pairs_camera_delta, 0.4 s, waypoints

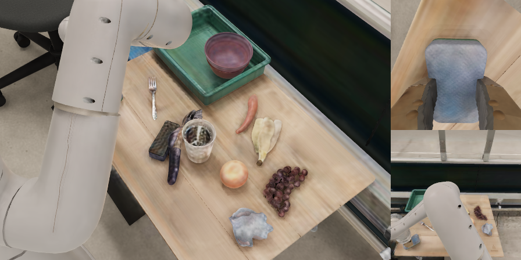R -293 -110 1303, 0 57 82, 40 -75 53, 64. Camera 1046, 1 -57 -82

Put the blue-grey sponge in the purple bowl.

position x=+4 y=-17 z=-21 rotation rx=+0.3 ry=+0.0 rz=+0.1 grip=-41
